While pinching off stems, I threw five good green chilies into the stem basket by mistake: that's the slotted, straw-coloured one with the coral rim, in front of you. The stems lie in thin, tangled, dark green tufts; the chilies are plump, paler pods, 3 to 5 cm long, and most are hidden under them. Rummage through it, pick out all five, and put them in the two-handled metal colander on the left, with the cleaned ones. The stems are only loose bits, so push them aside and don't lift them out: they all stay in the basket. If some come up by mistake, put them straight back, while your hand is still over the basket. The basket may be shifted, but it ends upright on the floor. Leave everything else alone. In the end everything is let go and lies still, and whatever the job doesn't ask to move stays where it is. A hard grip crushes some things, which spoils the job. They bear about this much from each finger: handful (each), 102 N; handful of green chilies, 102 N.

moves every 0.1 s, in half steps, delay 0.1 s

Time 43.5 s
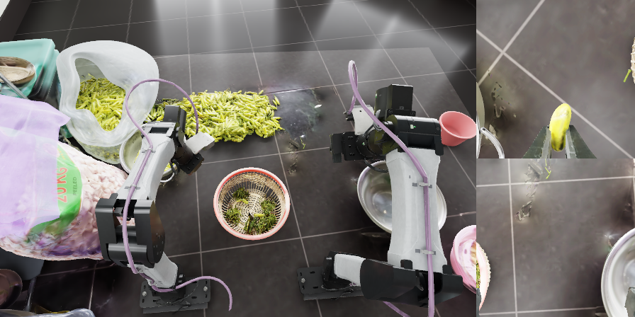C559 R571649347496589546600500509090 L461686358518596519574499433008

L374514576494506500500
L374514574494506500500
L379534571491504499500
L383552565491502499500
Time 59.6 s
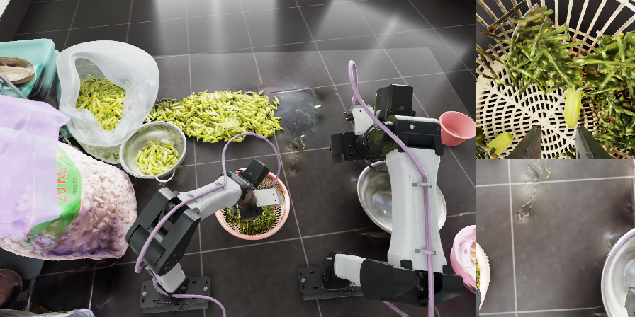C559 R571649347496589546600500509090 L512714329527596506520500402021

L501512491
L500506494
L500502494
hold
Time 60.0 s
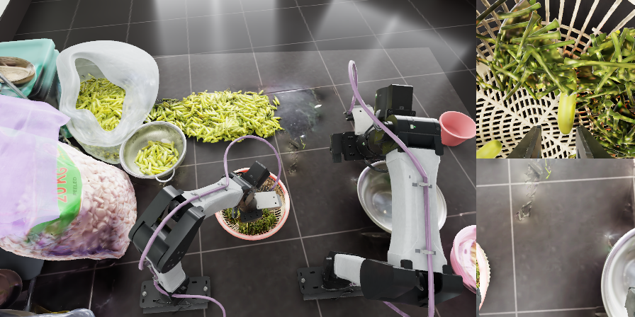C559 R571649347496589546600500509090 L512717327526597504519499402021

hold
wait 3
L499502496
L500508494
L500512494
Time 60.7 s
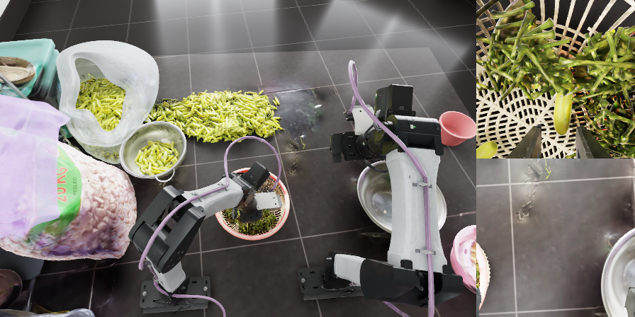C559 R571649347496589546600500509090 L512717326526597503519498402021

L504512499
L508510506
L509512507
L509512507
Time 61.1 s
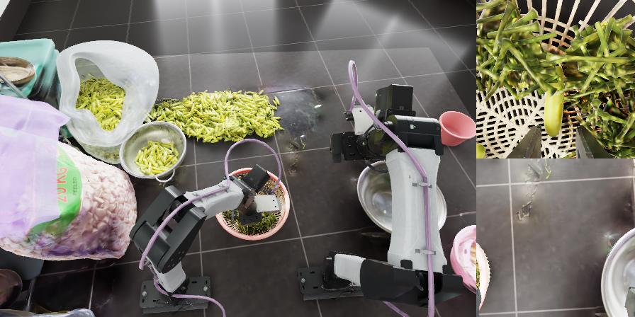C559 R571649347496589546600500509090 L512719325525597502518497402021

L507512508
L507510508
L505508509
L505506507
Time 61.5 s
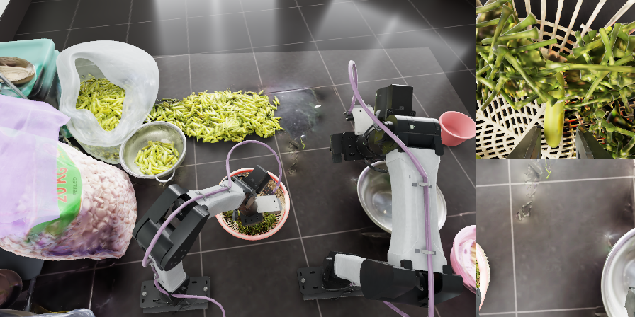C559 R571649347496589546600500509090 L512720325525597502517498402021

L505504507
L504504505
L502504506
L502504506
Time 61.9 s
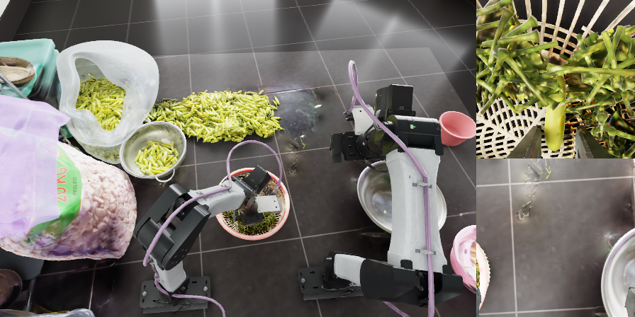C559 R571649347496589546600500509090 L513721326526597502517498402021

L502502506
L502502506
L501500504
hold
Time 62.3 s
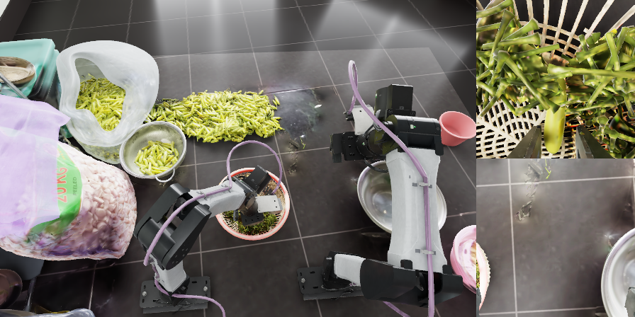C559 R571649347496589546600500509090 L513721326526597503518498402021

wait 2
L499502503
L498504501
L498504501500500500495
L498504501500500500495
